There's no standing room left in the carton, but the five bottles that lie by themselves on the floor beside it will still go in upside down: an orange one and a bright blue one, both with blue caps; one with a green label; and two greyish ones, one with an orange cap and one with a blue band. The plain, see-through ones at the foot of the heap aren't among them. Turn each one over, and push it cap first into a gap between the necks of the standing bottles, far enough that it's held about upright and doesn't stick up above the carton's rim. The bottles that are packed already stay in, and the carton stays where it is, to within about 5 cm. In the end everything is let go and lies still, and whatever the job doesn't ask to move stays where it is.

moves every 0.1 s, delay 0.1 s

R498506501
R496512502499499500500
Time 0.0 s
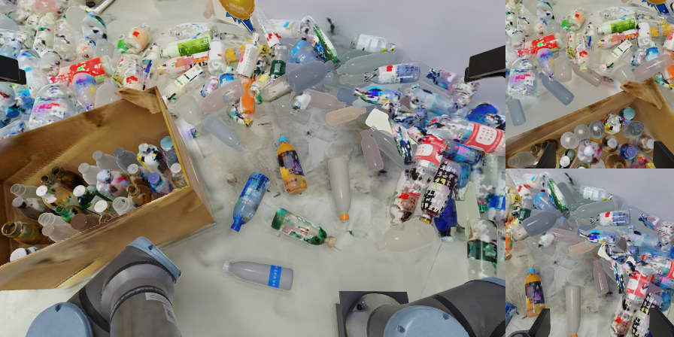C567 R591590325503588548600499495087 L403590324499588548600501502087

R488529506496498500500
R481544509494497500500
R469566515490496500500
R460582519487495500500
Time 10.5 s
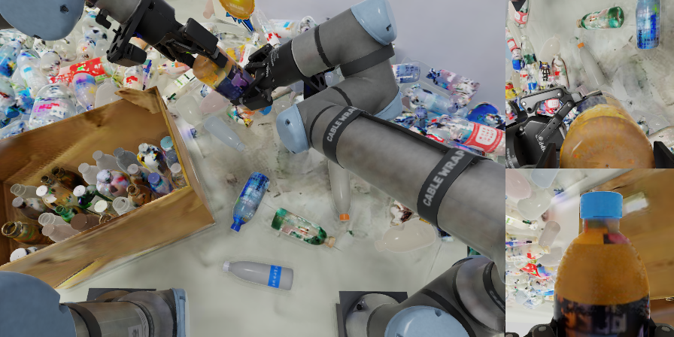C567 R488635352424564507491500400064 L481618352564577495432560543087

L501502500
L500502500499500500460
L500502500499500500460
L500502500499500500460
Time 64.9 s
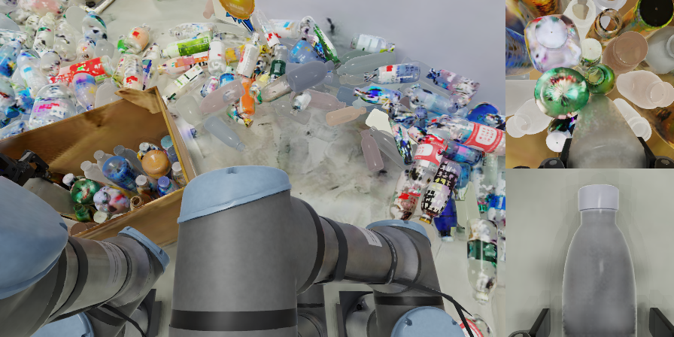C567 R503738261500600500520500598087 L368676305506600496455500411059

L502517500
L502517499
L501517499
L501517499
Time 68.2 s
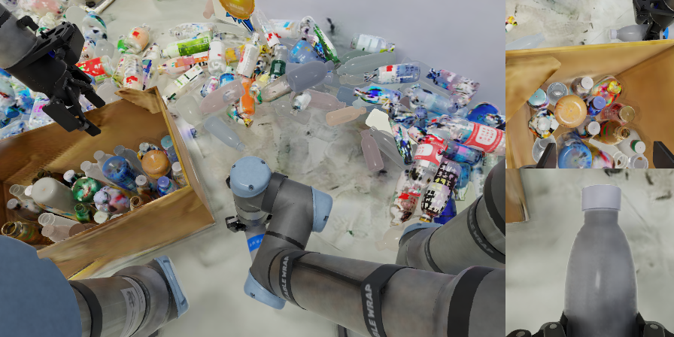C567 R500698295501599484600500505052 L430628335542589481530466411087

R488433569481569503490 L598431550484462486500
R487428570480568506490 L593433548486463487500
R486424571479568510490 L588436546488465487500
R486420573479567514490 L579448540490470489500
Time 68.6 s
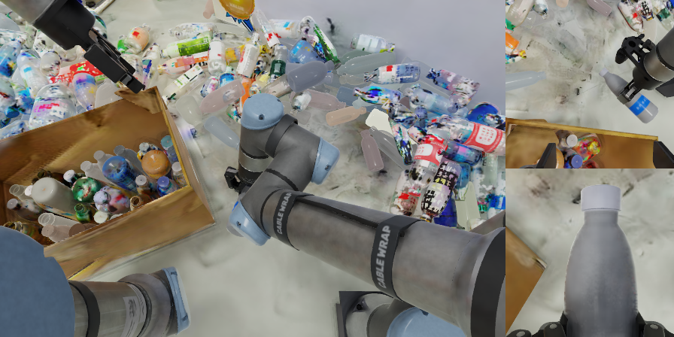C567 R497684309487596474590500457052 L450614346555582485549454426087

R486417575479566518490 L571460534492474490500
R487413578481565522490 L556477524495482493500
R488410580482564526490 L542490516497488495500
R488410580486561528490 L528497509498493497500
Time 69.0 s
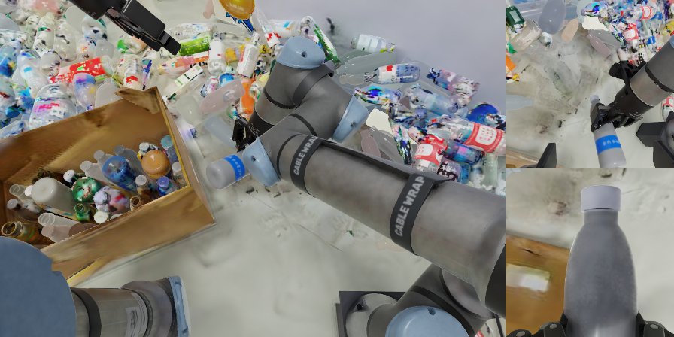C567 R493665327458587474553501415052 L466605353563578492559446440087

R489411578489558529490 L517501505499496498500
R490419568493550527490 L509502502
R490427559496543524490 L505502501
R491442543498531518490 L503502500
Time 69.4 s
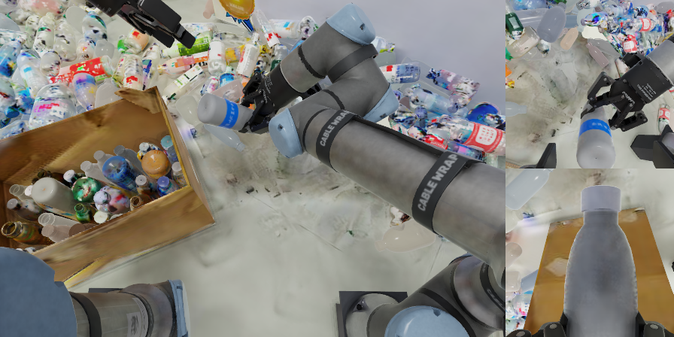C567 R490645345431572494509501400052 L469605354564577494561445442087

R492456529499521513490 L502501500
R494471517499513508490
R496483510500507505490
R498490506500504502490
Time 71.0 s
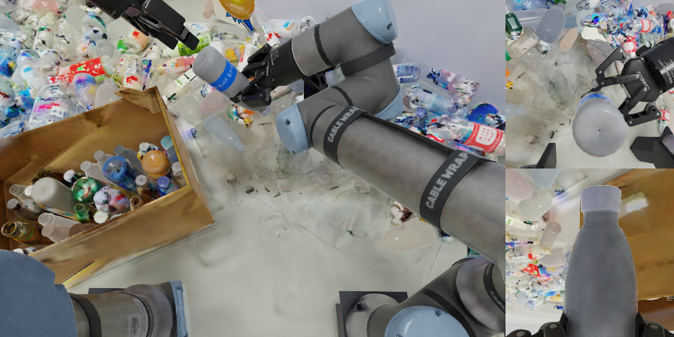C567 R488634352424565507490500401052 L472607354564577494560445442087

L526532499
L526532499
L524530498
L519524499
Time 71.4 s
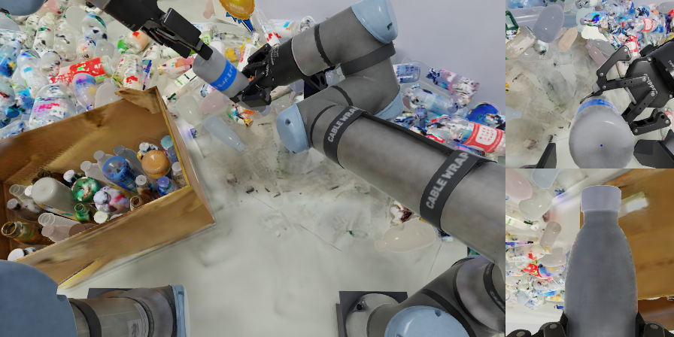C567 R488634352424565507490500401052 L477613354564577494560445442087

L515519499
L509512499499501500460
L505507500499501500460
L502504500499500500460
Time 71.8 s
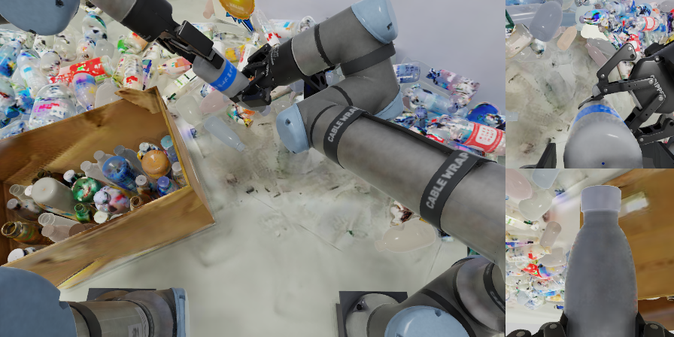C567 R488634352424565507490500401052 L481617354564577494560445442087

L500502500
L500501500499500500460
L500501500499500500460
L500501500499500500460
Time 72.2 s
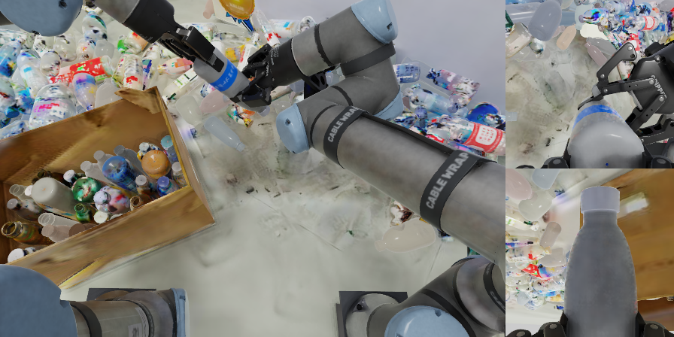C567 R489634352424565507490500401052 L481618354564576494560445442055

L500501500499500500460
R500499500500499501536 L499501500500500500460
R500499500500499501536 L499500500
R501499500500499501536 L498500500
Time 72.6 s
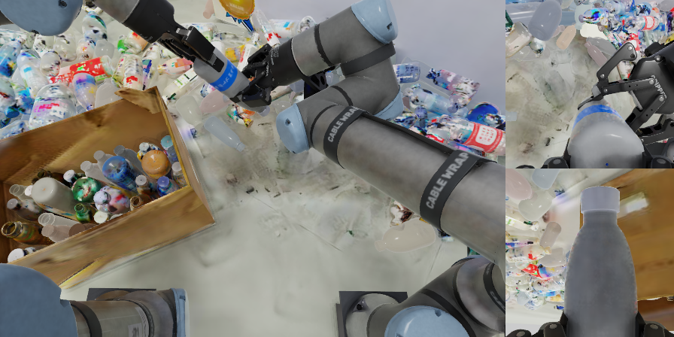C567 R489634352424565507490500401052 L481618354564576493560444443055

R501499500500500501536 L498499500
R505497501500500500529 L494495500
R508494500500500500513 L490490500
R519485499 L476477493499497503490
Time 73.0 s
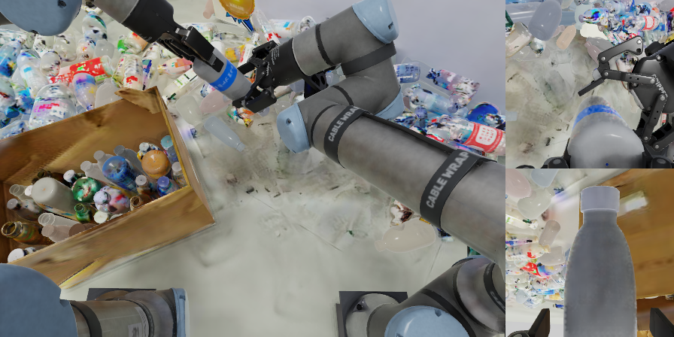C567 R489633352424564507491499400087 L480617353564576493560444443055

R529475498 L462465486498494506490
R541465497 L445457466496486513490
R550458496 L432452448494480519490
R550458496 L422452433493475525490
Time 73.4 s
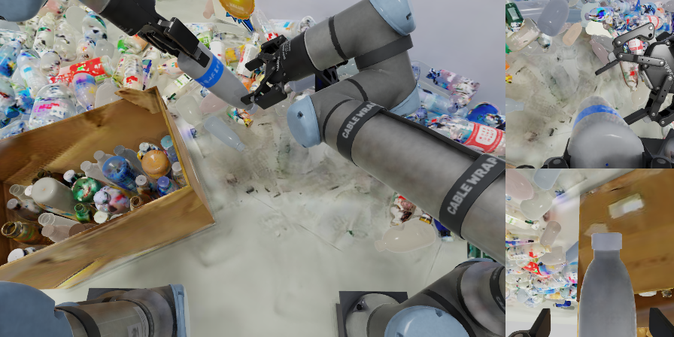C567 R496627351424564507491499400087 L470609349559580496567447448055

R547461496 L416453423493472530490
R537469497 L416469419494472535490
R529476498 L417484417495472538490
R519484499 L426517420494472537490
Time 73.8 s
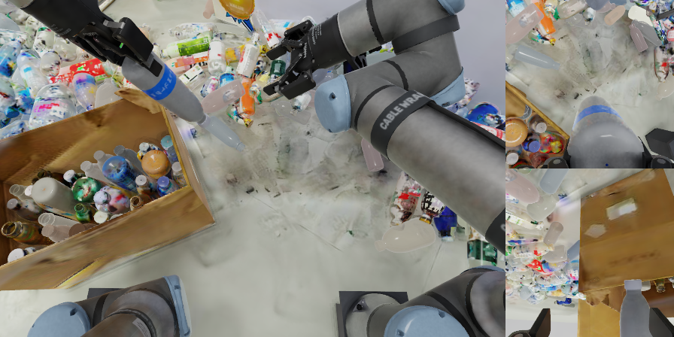C567 R507618350424564507491499400087 L448599329533594503590469471055

R511490500 L433545422493472536490
R506495500 L448571436493476529490
R503497500 L461588449494480523490
R502498500 L475588465495486515490
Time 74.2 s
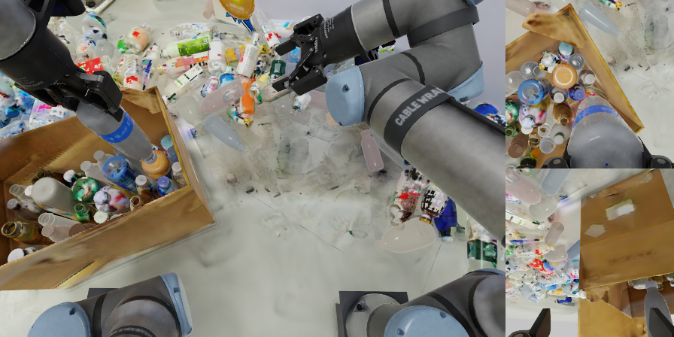C567 R509617350424564507491499400087 L435611314509600502599491490055

L484584477497491510490
L491567486498495506490
L495551492499498503490
L497533496
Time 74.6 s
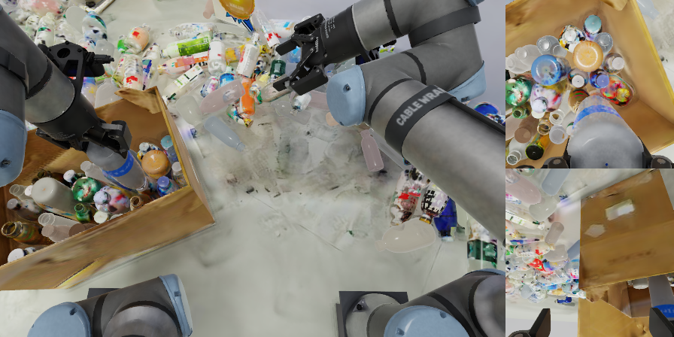C567 R509616350424564507491499400087 L432631308501600500600499497055

L499520498
L499510499
L499505500
L499502500
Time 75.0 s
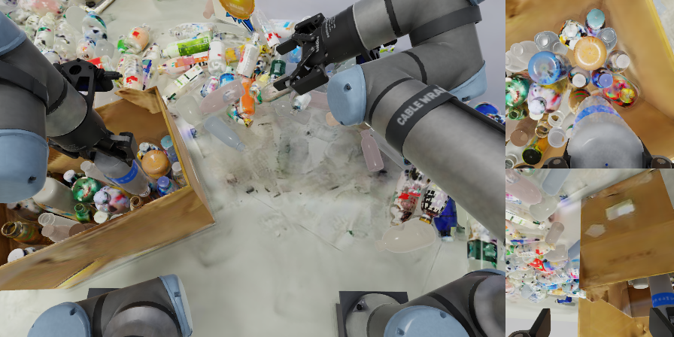C567 R509616350424564507491499400087 L432634308501600500600499497055

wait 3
L500503502501499499490
L500506504502499497490
L501510504502500496490
L501513504502500496490
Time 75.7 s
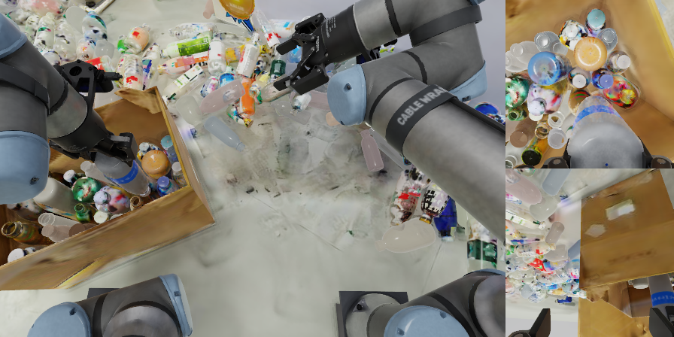C567 R509616350424564507491499400087 L431635309502600501600498498055

L501514502502500497490
L501515501
L501516501
L501516500
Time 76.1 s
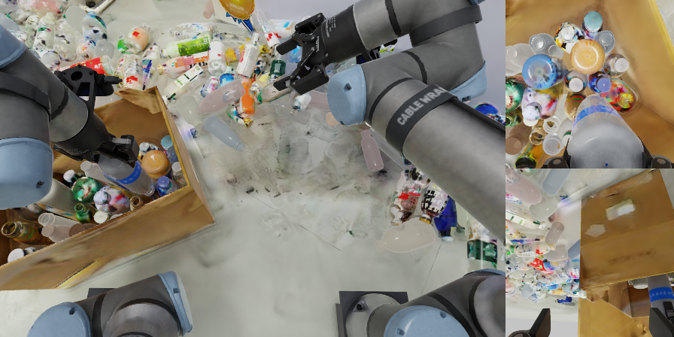C567 R509616350424564507491499400087 L431639309504600502600496498055

L501516500
L501516500
L500516500
L500516500
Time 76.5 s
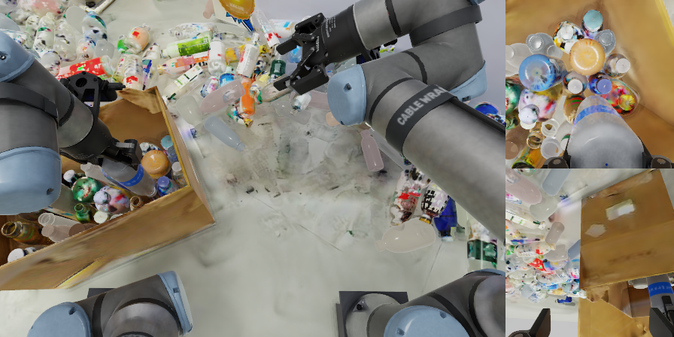C567 R509616350424564507491499400087 L432643309504600503600496498055

L500516500
L500516501
L501517501
L501517501
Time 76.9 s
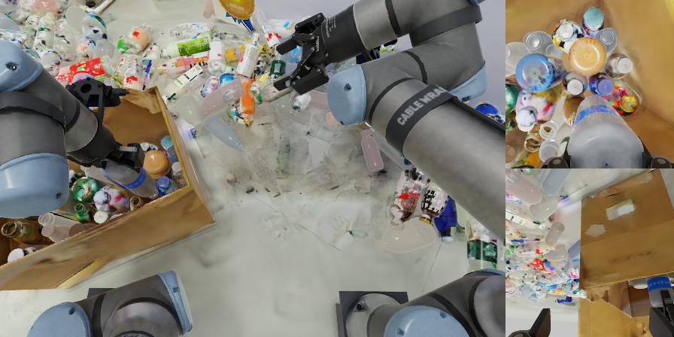C567 R509616350424564507491500400087 L431646309504600503600496498055

L501517500
L501517500
L501516500
L501516500
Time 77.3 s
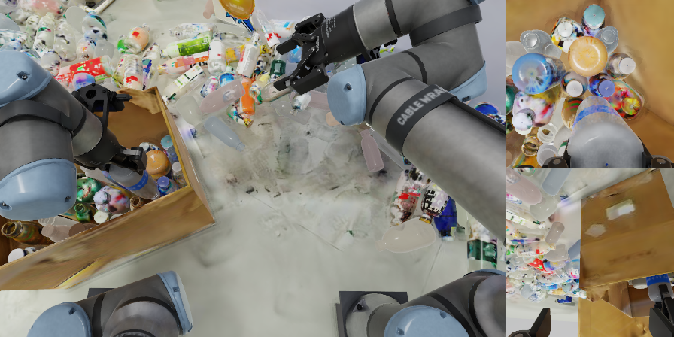C567 R509616350424564507491499400087 L431651309504600503600496498055

L501516500
L501516500
L501517500
L501517500
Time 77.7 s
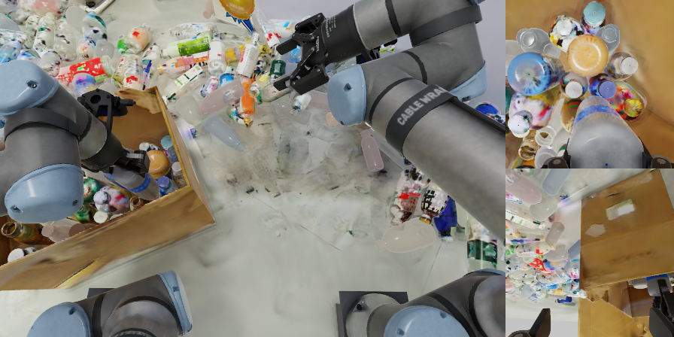C567 R509616350424564507491499400087 L431654309505600503600496498055

L501517500
L501517500
L500516500
L500516500
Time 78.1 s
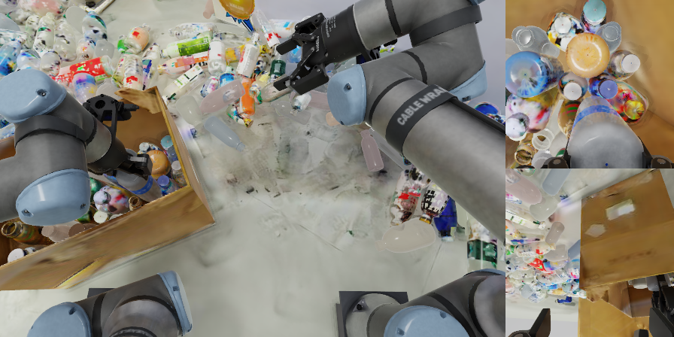C567 R509616350424564507491499400087 L432658309505600503600496498055

L500516500
L500516500
L500517500
L501517500
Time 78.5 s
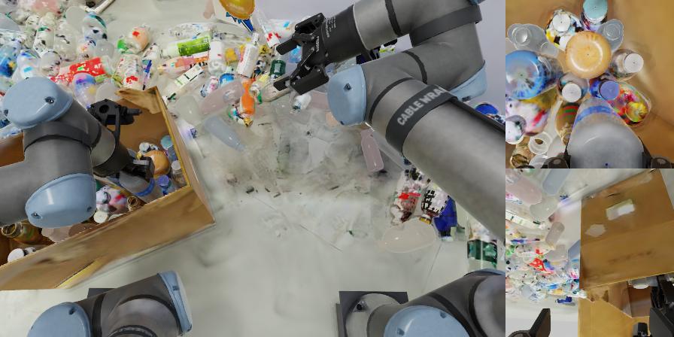C567 R509616350424564507491499400087 L432662309505600503600495498055

L501517500
L501516500
L501516500
L500516500
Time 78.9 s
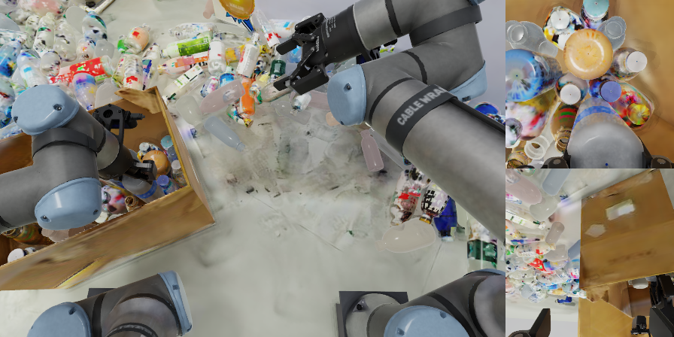C567 R509616350424564507491499400087 L432666309505600503600495498055

L500516500
L500517500
L500517500
L500517500
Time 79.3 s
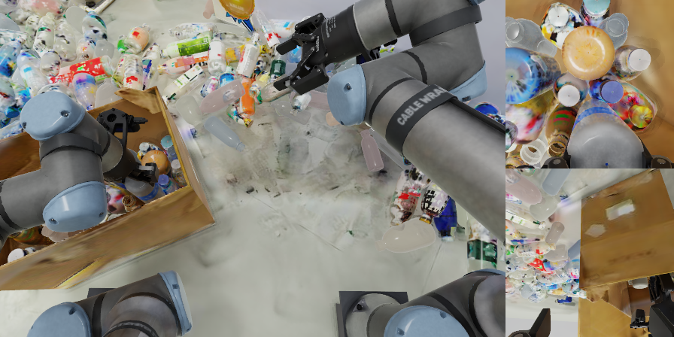C567 R509616350424564507491499400087 L432670309505600503600495498055

L501517500
L501516499
L501516499
L501517499
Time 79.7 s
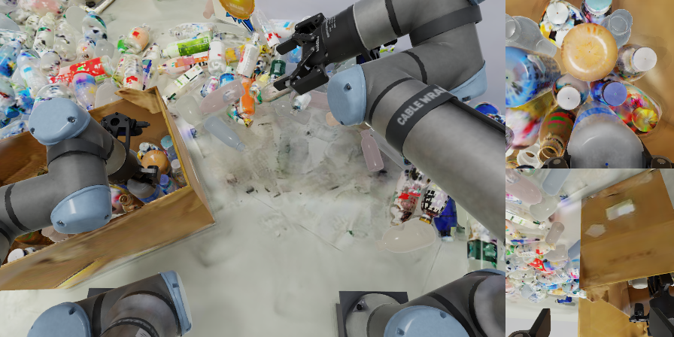C567 R509616350424564507491499400087 L431673309504600503600496498055

L501517499
L502517499
L502517499
L502517499
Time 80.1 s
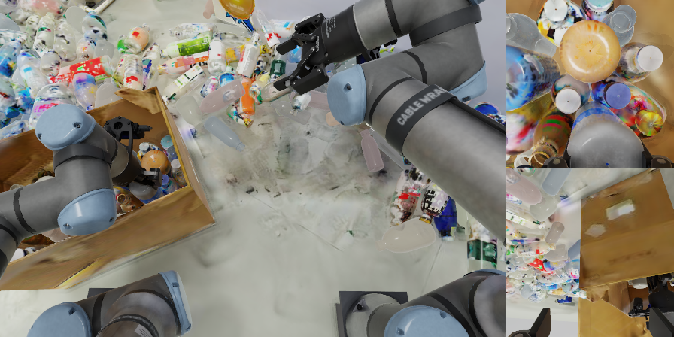C567 R509616350424564507491499400087 L431677309504600503600496498055

L502518499
L502518499
L500500500500500500490
L500500500
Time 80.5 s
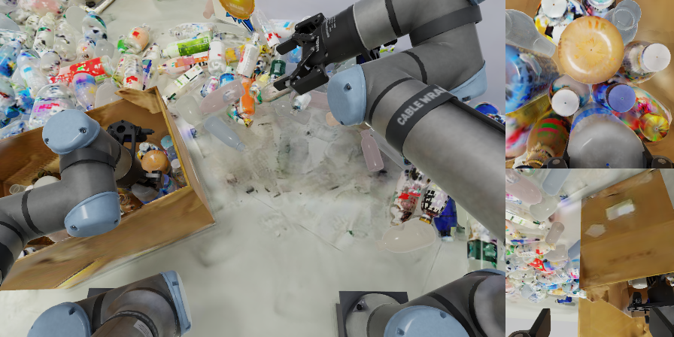C567 R509616350424564507491499400087 L431680309504600503600496498056

L500497500
L500497500
hold
hold
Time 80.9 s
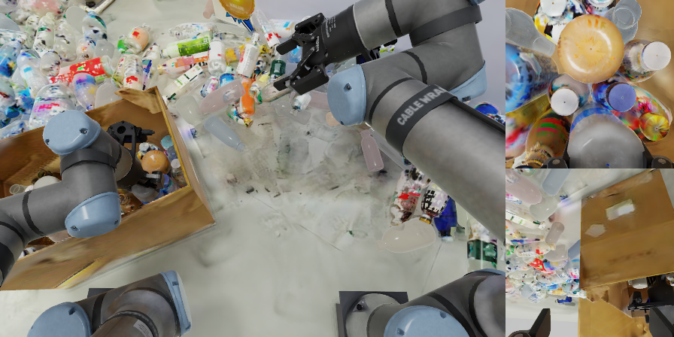C567 R509616350424564507491499400087 L431680309504600503600496498056

hold
hold
L500499501500500500532
L500499501500500500532
L500498501500500500532
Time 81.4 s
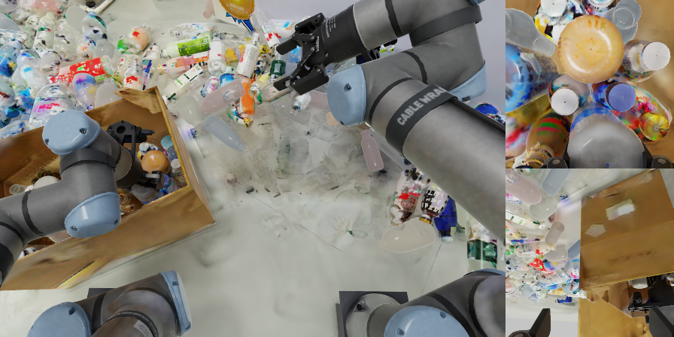C567 R509616350424564507491499400087 L431680309504600503600496498056

L500498501500500500532
L500493500500500500525
L500488500500500500510
L500468500
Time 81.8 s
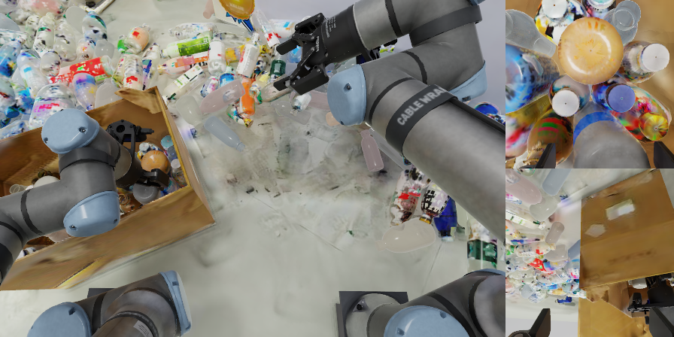C567 R509616350424564507491499400087 L431678309504600503600496498087

L500451500
L498425499
L496406498
L489392495
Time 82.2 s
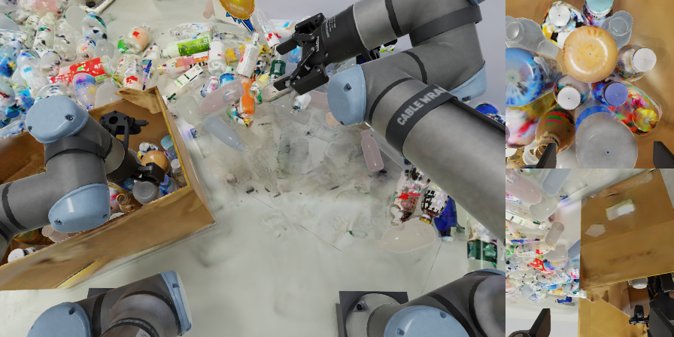C567 R509616350424564507491499400087 L430662310504600503600496498087

L483384492
L472388488
L464394485
L461410484
